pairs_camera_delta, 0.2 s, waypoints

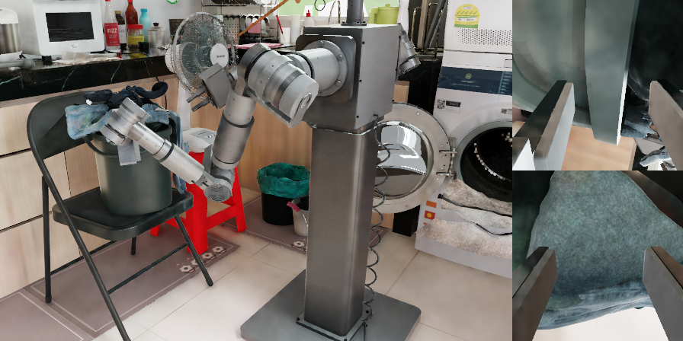R -231 -242 1634, -80 59 -13, 29 57 76, 38. L -365 -98 1350, -9 -5 99, -13 -99 -6, 33. Camera 1064, 0 -94 -34

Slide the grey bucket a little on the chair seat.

R: position x=+0 y=+0 z=+0 rotation rx=+0.2 ry=+0.0 rz=-0.5 | L: position x=+0 y=-2 z=+10 rotation rx=+0.0 ry=+0.3 rz=+0.0 grip=-1
